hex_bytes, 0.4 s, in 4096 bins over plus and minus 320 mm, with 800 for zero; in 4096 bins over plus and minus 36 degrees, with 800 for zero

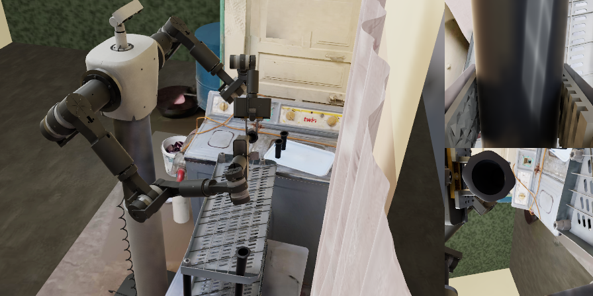R 82 946 1364, 17 34 93, 2 94 -35, 80. L 115 975 1524, -2 82 -57, -100 0 3, 31. Camera 1715, 0 56 83, 100 0 0

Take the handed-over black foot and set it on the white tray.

8008008008008008000005485039568C37D0461FFF
